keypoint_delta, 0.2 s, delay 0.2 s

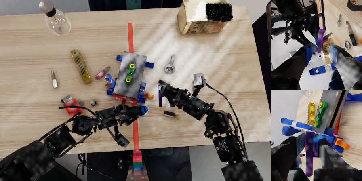R 91 610 148, -75 33 57, 50 85 18, 12. L 34 611 76, 94 20 26, -25 96 16, 26. Camera 750, 1 98 22, 100 -1 0

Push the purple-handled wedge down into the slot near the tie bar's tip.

R500500500506510502494490498 L517503509501497496499506496
